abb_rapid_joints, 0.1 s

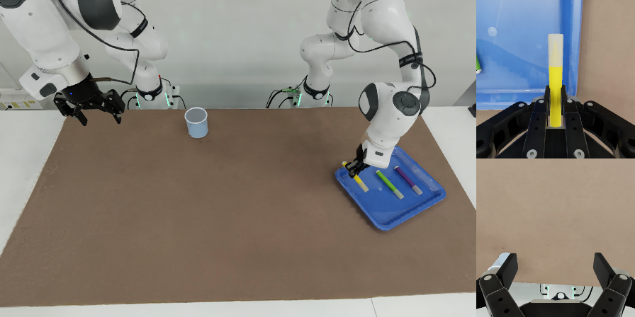R joints -3 0 5 -92 1 88 1, 535 -370 331, -7 2 -100, 4 -100 -2, 88. L joints 4 6 -8 -121 0 127 -24, 555 409 74, -2 -1 -100, 40 -92 0, 16. Camera 1051 -32 875, -58 3 -81, 4 100 2
T_ROB_R: MoveAbsJ [-3.0,-0.4,5.1,-91.7,1.1,87.7,1.2], vmax, fine, tool0;
T_ROB_R: g_MoveTo 87.6;
T_ROB_L: MoveAbsJ [4.2,6.4,-8.0,-121.1,0.0,126.9,-24.2], vmax, fine, tool0;
T_ROB_L: g_MoveTo 15.5;

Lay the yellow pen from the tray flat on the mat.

T_ROB_L: MoveAbsJ [0.3,-5.0,-11.8,-134.3,-1.6,130.3,-28.0], vmax, fine, tool0;
T_ROB_L: g_MoveTo 0.0;
